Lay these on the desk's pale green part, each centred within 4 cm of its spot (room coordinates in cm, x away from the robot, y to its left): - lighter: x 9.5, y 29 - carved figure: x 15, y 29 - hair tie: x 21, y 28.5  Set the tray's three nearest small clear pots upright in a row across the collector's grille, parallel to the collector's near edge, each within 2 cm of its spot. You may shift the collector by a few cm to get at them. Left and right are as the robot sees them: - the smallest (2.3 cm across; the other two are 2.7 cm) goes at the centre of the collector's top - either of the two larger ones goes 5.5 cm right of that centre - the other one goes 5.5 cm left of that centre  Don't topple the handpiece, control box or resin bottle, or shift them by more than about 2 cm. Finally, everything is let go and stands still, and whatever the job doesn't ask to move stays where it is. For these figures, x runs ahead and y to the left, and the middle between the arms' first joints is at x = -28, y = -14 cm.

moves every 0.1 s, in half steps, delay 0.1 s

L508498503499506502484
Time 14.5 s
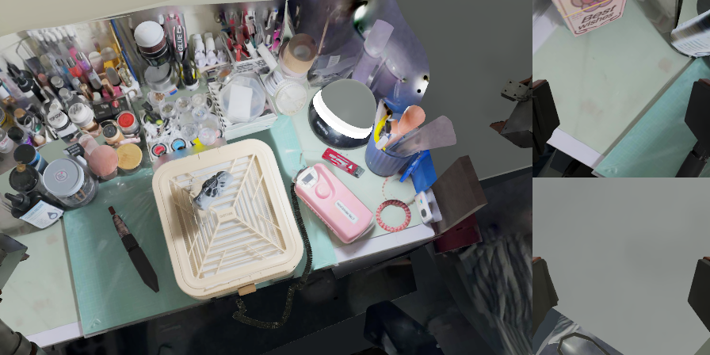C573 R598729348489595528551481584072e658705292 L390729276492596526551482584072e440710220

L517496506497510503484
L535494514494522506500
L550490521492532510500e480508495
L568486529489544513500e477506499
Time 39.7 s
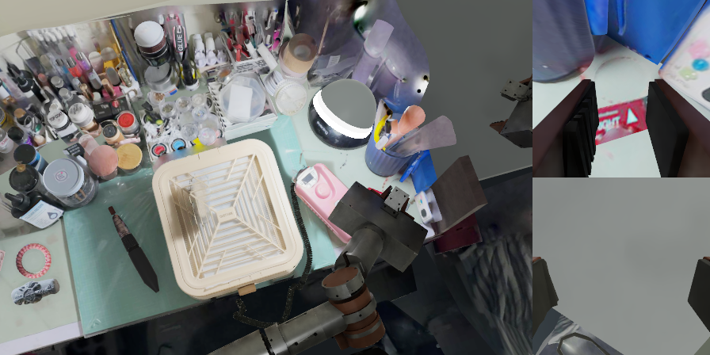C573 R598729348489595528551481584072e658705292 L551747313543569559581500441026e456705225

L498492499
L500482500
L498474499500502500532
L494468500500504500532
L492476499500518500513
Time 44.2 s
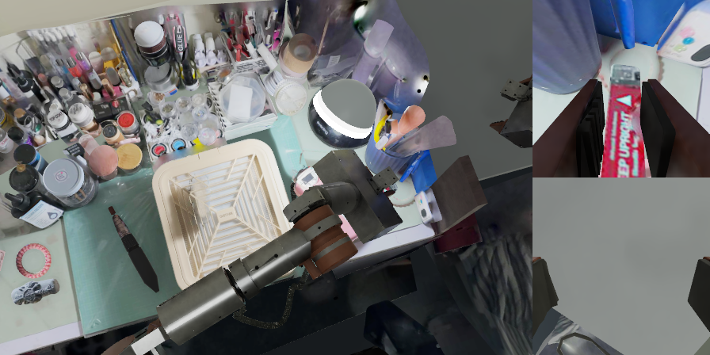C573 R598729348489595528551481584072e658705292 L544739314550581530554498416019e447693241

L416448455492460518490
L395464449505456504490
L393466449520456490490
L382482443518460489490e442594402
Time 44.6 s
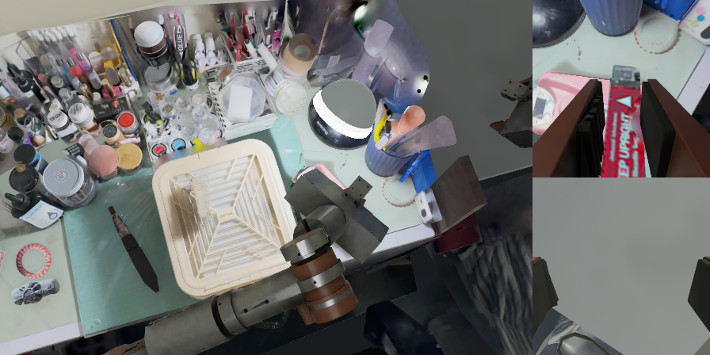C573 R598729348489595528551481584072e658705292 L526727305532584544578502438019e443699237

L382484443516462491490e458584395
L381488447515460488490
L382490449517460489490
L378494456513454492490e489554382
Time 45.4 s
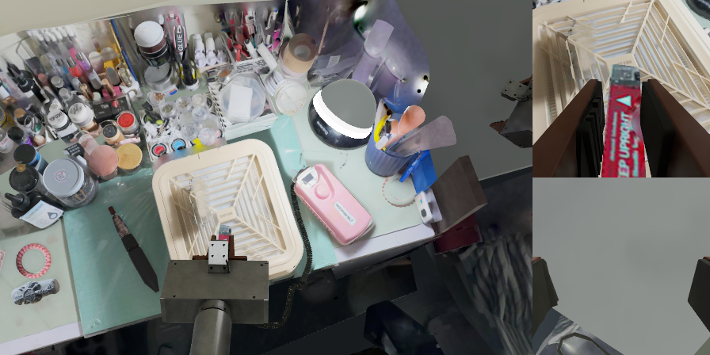C573 R598729348489595528551481584072e658705292 L473722288496569573600500505019e433723197

L399514491502438501490e545504467
L400516485502438501490e541502474
L396518475502438501490
L391516465502438501490
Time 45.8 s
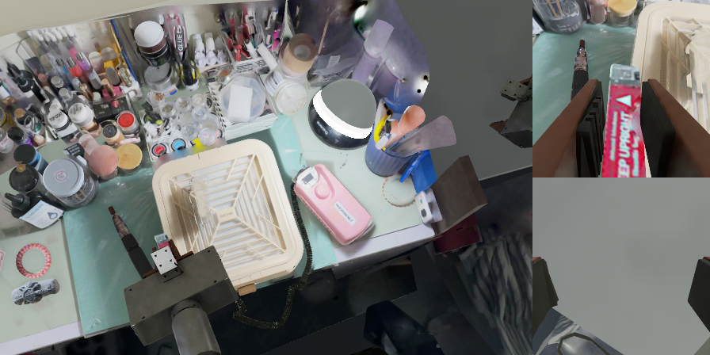C573 R598729348489595528551481584072e658705292 L450725285463567564586500550019e439724191

L390516456500436500490
L390518446500438500490e483500511
L390518439500438500490e468500514
L396518446499438502490
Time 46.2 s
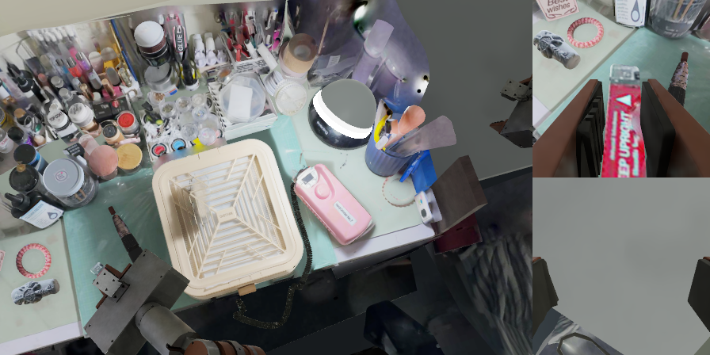C573 R598729348489595528551481584072e658705292 L426729273437567539553500585019e440724190

L407520450499438502490
L414528450500438500490
L414538450500440500490e486496516
L436538464500448500490e487494527
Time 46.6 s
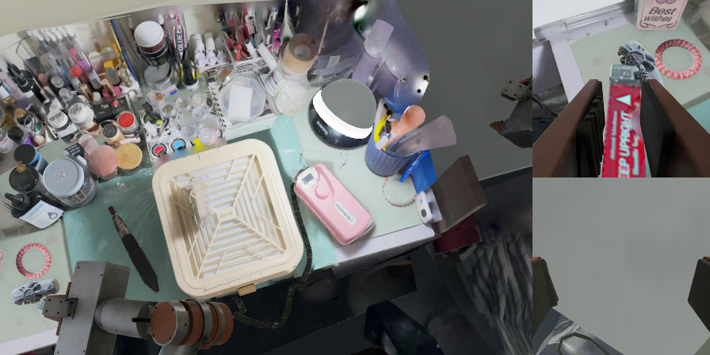C573 R598729348489595528551481584072e658705292 L406735262426567506509500600019e439723193

L458532481499454502490
L478526490500470500490
L487520494500482500490
L491522495500492500490
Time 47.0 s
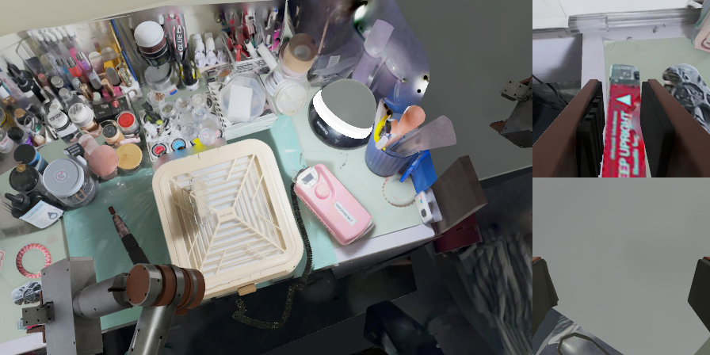C573 R598729348489595528551481584072e658705292 L398741258427566485480500598019e438722198

L492524497e480504495
L494522498e476504496
L496520499
L500512500498500499514
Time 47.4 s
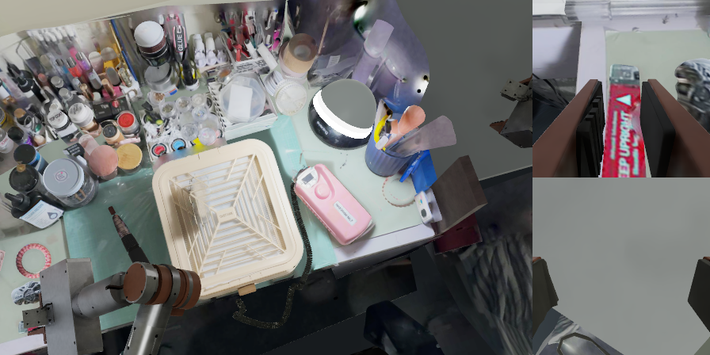C573 R598729348489595528551481584072e658705292 L396746257427567484478500598019e436722197

L500504500498500499513
L500500500500500500509
hold
hold
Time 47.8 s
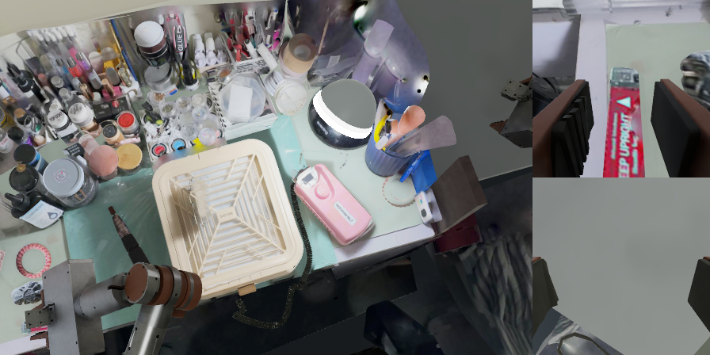C573 R598729348489595528551481584072e658705292 L397747257427567483478500598032e436722197

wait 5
L500490500
L500480500
L501480503500508500500
L501484503501516498500
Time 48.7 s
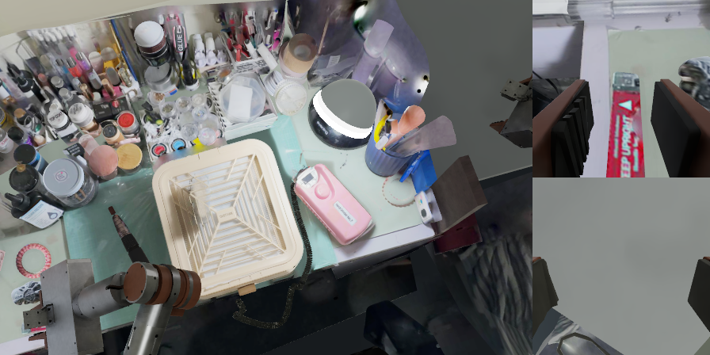C573 R598729348489595528551481584072e658705292 L397745257427567484479500598032e436722197

L506486506501530496500
L513488511502544494500
L531478525500554494511e460510469
L548468539496560492511e463504490
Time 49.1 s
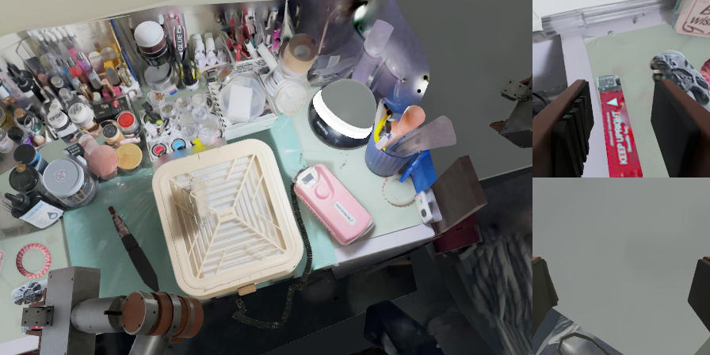C573 R598729348489595528551481584072e658705292 L399741260428569504505500600036e431724192

L562458555496562492500
L572454562499560491500
L575454572499560491500
L577458579496562492500
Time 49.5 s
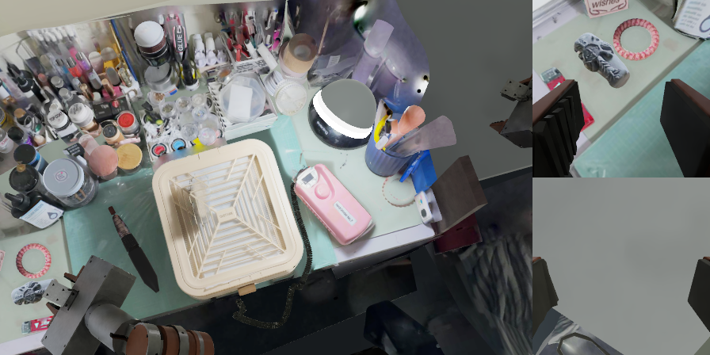C573 R598729348489595528551481584072e658705292 L413733272441574532549501587043e425724194

L578464588496562494500
L577470591496560494500
L575476597493560496500
L575480602493560496500
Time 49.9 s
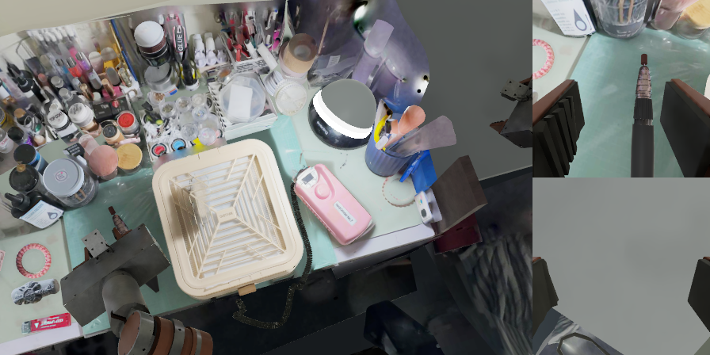C573 R598729348489595528551481584072e658705292 L430726291466579551584501554043e422720206

L572486600493560496500
L567490597492560497500
L562492591492558499500
L559494588494558500500e484452566
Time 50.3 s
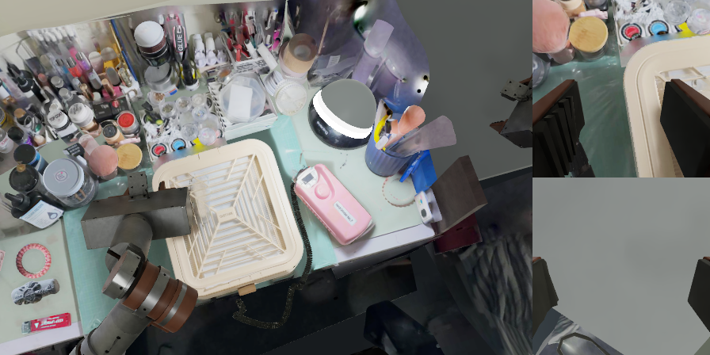C573 R598729348489595528551481584072e658705292 L447724312494583556600501510043e417712220

L555498582494560500500e483450564
L550502576491560501500
L543504567492558504500
L537502559493558502500
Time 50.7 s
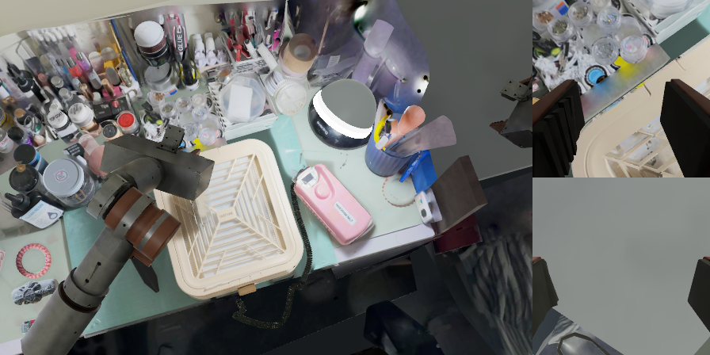C573 R598729348489595528551481584072e658705292 L459725328518586548593501464043e413700234

L530504548492560504500
L524504540496558507500
L519506530496558507500
L515508524494558504500
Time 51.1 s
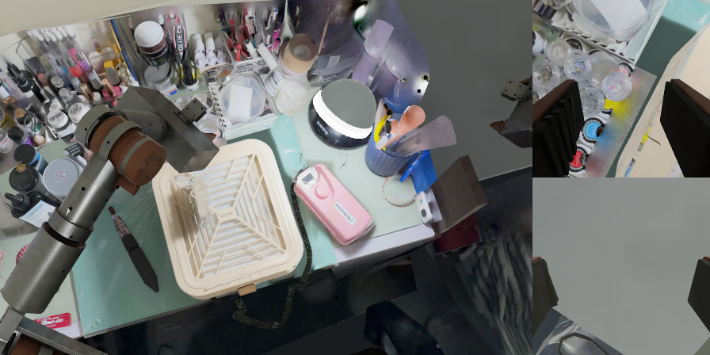C573 R598729348489595528551481584072e658705292 L466728337533589531567501426043e411686247

L513504519496548505500
L509502516496538505500
L509502511497526501500
L506498506500516500500
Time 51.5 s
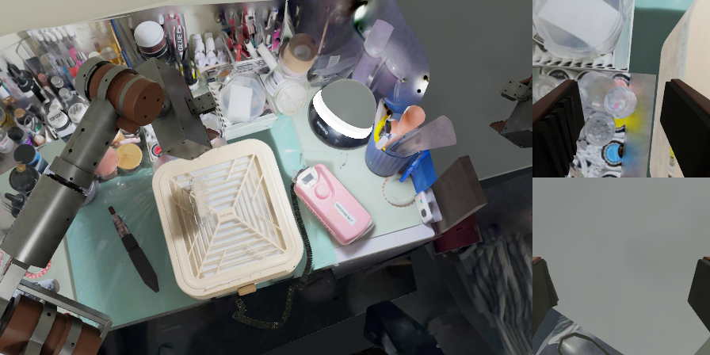C573 R598729348489595528551481584072e658705292 L468729341538591516538500407043e416672256

L504500501499508502500
hold
hold
hold
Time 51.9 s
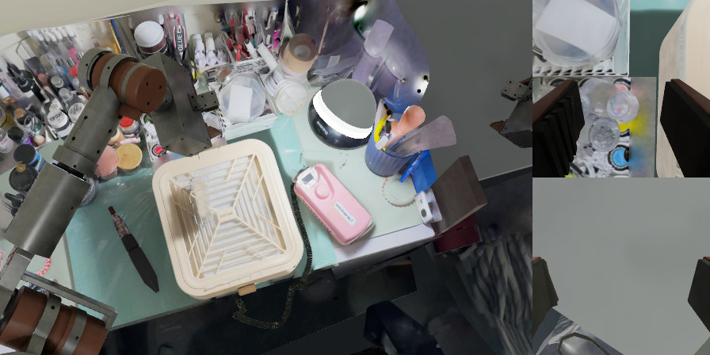C573 R598729348489595528551481584072e658705292 L469729341538591514533500405043e418669258

hold
L500514500
L501528498
L501546496
L501564496
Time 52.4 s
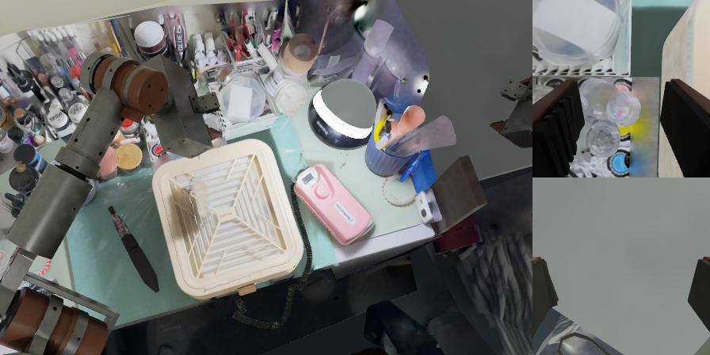C573 R598729348489595528551481584072e658705292 L469733341539591514533501406043e418670257

L501552496
L501534496
L501518498
L501512498
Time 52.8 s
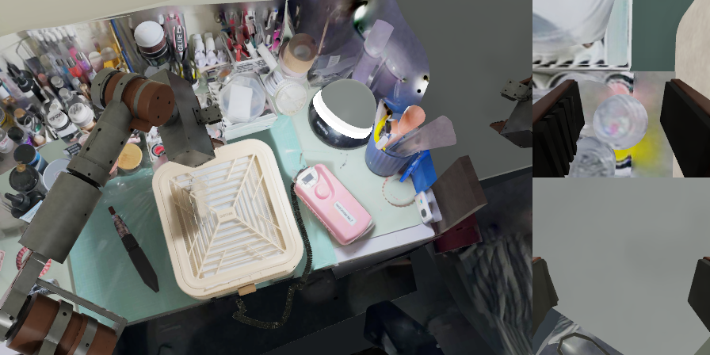C573 R598729348489595528551481584072e658705292 L469742341538591514533500406043e420673256

L500506500
hold
L500500500501500498495
L500500500501500498495
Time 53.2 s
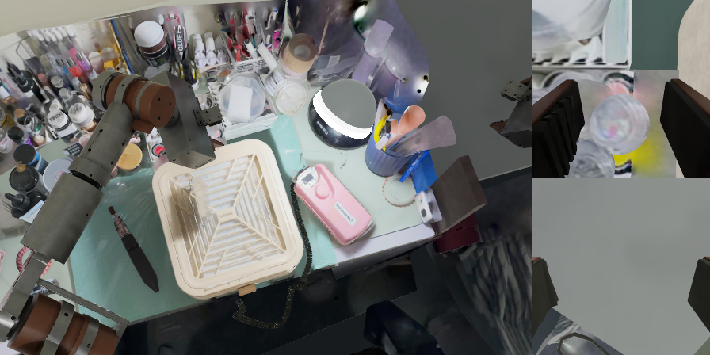C573 R598729348489595528551481584072e658705292 L469743341538591514533500406042e421673256

L500500500500500500494
L500500500500500500494
L500500500500500500494
L500500500500500500494
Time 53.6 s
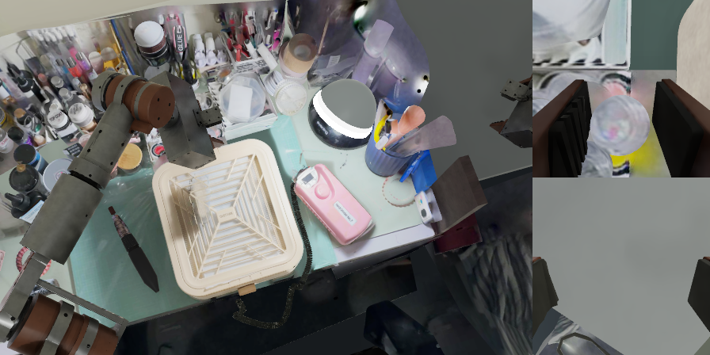C573 R598729348489595528551481584072e658705292 L469743340539591514533500406032e420673256

L500500500500500500494
L500500500500500500494
L500500500500500500494
L500500500500500500495
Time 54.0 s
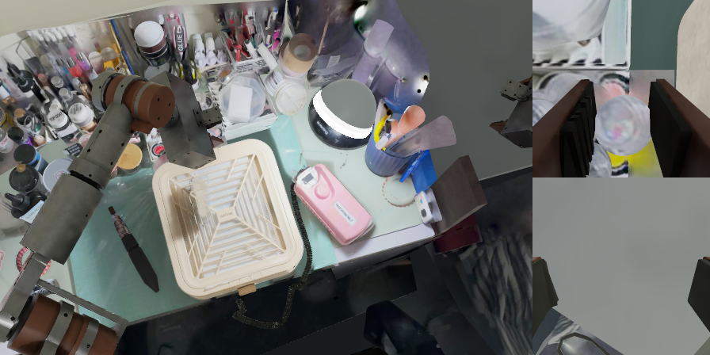C573 R598729348489595528551481584072e658705292 L469743340539591514533500406028e420673256

L500500500500500500495
L500500500500500500507
hold
hold
hold
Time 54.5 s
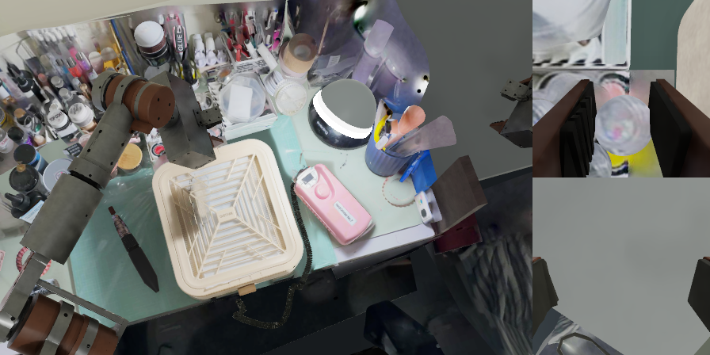C573 R598729348489595528551481584072e658705292 L469743340539591514533500406028e420673256

L500490500
L500480500
L503472499500496500500
L503466499500490500500
L508448494500474500500
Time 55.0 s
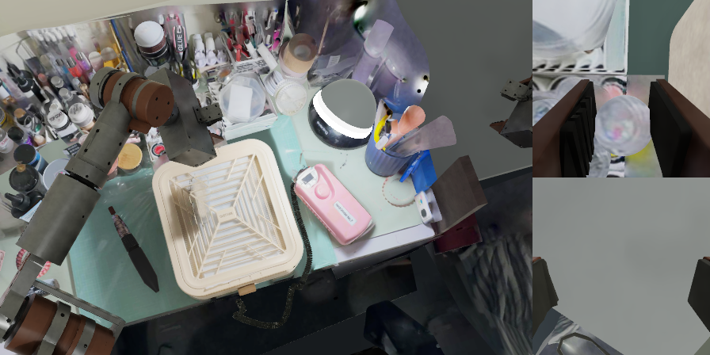C573 R598729348489595528551481584072e658705292 L470739340539591515535500406028e419674255

L513432487499462502500
L521440475500456500500
L527454465503450499500
L543472436502446501500
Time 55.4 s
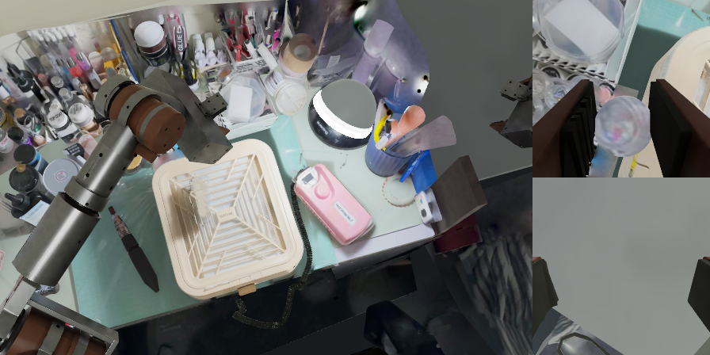C573 R598729348489595528551481584072e658705292 L473726337532591526562500422028e417680252

L557482414500444500500
L564498404501448498500
L564508404501452498500
L552522421500466500500
